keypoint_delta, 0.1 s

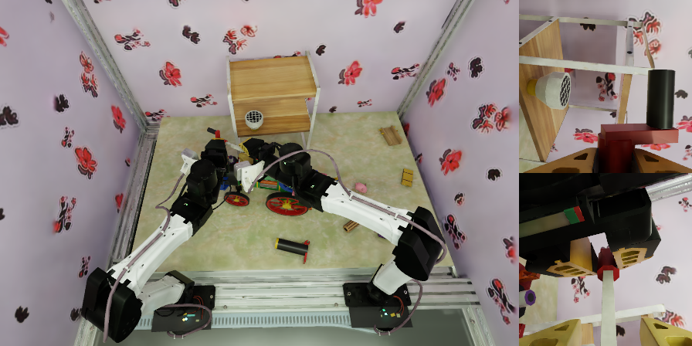R -61 635 468, -79 13 60, 7 -95 30, 31. L -126 643 500, 12 8 99, -5 -99 9, 18. Camera 961, -2 85 53, 100 2 0

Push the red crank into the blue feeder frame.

R497502502501504498501495501 L500500500501518499499482502
